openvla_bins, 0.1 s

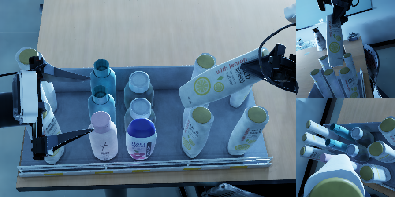R 182 -49 637, -71 -7 70, 69 11 72, 39. L -106 10 617, 99 -9 10, 10 97 -21, 84. Camera 872, 4 -52 -85

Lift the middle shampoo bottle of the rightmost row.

121 131 128 121 117 134 0 128 128 128 122 129 127 254
